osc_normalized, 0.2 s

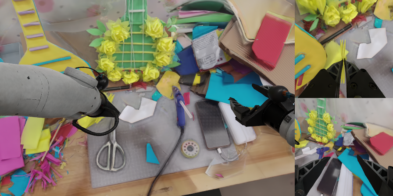R 356 -296 166, 77 23 -59, 28 -96 -1, 82. L 433 93 39, 20 -15 -97, -59 -81 0, 6. Camera 110 16 824, 39 -7 -92, -19 -98 0

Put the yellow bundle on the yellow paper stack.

[0.000, 0.000, 0.000, 0.000, 0.000, 0.000, -1.00, 0.019, 0.041, -0.064, -0.001, 0.003, -0.004, 0.92]
